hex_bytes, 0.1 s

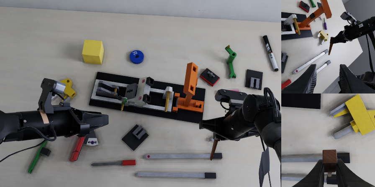R 223 846 247, -18 98 0, 98 18 -10, 16. L -95 654 230, 83 49 26, 55 -72 -43, 31. Camera 951, 0 91 41, 100 0 0

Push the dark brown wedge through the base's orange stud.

7F98237EE7B081C72EFFF800800800800800800AE3
